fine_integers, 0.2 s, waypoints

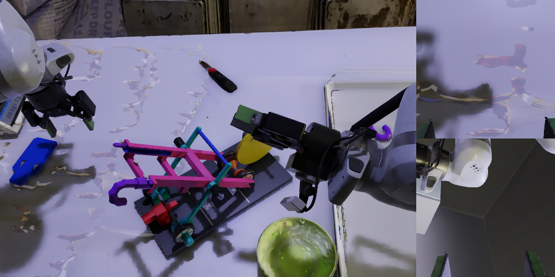R 449 54 325, 20 93 29, -50 -16 85, 64. L 587 452 121, 3 -11 -99, 13 -98 12, 88. Camera -8 13 846, 62 13 -78, 9 -99 -9
44938,5370,32510,-2075,15897,20355,6387,58670,45174,12060,30196,2048,294,8760

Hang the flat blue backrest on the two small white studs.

48221,5232,36496,-5762,14999,17771,6403,59962,49486,9781,30506,348,31,8716
